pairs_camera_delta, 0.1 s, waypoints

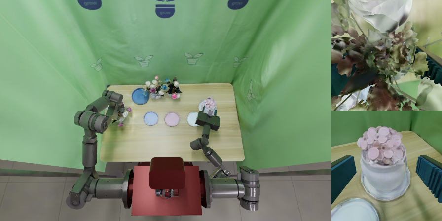R 305 -6 1205, 28 -60 75, 94 32 -10, 74. L -329 23 1217, -1 37 93, -17 91 -37, 62. Camera 1246, 1 -37 -93

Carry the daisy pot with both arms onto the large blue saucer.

R: position x=+0 y=+0 z=+0 rotation rx=+0.1 ry=+0.6 rz=-0.2 grip=-1 | L: position x=+0 y=+0 z=+0 rotation rx=+0.0 ry=-0.3 rz=+0.0 grip=-20
